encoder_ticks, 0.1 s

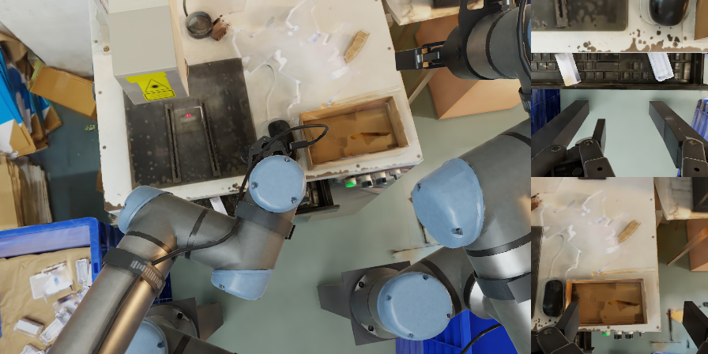R joints -71 -55 -113 -75 81 15, 382 -306 416, 47 -1 -88, 1 -100 2, 87. L joints -121 -72 -132 -62 93 -32, 234 -30 166, 10 0 -100, 0 -100 0, 53. Camera 78 8 1013, 25 -4 -97, -17 -99 0
1236,1425,763,1189,2972,2215,87,671,1234,543,1346,3110,1689,53

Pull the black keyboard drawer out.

1236,1425,763,1189,2972,2215,87,582,1121,560,1406,3090,1598,52
